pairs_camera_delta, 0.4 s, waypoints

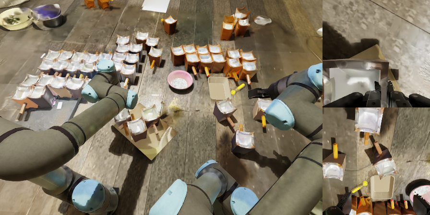R 411 -42 763, 0 11 99, -100 -5 1, 88. L -235 6 1047, 1 59 80, -34 -75 56, 10. Camera 1009, 1 -55 -83

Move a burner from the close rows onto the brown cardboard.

L: position x=+3 y=+11 z=+17 rotation rx=-0.5 ry=-0.6 rz=-0.9 grip=-10
